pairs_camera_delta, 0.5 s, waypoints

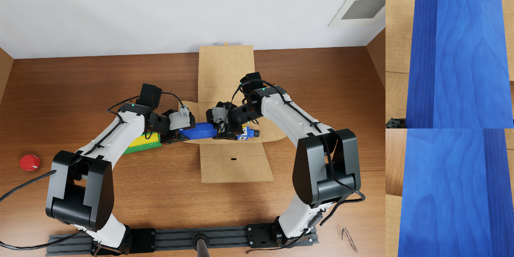R 74 -6 753, -71 33 62, -11 -93 36, 79. L -26 11 759, 68 22 70, 10 92 -38, 53. Camera 797, -1 -37 -93

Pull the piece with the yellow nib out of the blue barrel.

R: position x=+35 y=-21 z=-37 rotation rx=+2.3 ry=+3.8 rz=+0.1 grip=+1 | L: position x=-44 y=-17 z=-25 rotation rx=+4.6 ry=-2.3 rz=+2.8 grip=-40
